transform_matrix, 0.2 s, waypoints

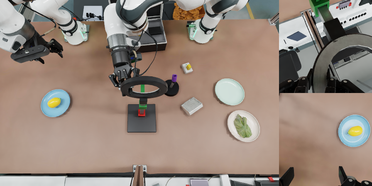R 440 -416 365, 0 1 -100, 35 -94 -1, 89. L 635 -38 415, 94 17 -29, -3 91 42, 30. Camera 820 19 943, -33 -1 -94, 0 100 -1
right matrix: 0.936 0.351 -0.005 0.440 0.351 -0.936 0.005 -0.416 -0.003 -0.007 -1.000 0.365; gripper: 0.089
left matrix: -0.337 -0.032 0.941 0.635 0.385 0.908 0.169 -0.038 -0.860 0.419 -0.293 0.415; gripper: 0.030

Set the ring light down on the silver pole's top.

right matrix: 0.936 0.352 -0.005 0.440 0.352 -0.936 0.007 -0.416 -0.003 -0.008 -1.000 0.365
left matrix: -0.341 -0.025 0.940 0.635 0.385 0.908 0.165 -0.038 -0.857 0.418 -0.300 0.412; gripper: 0.000
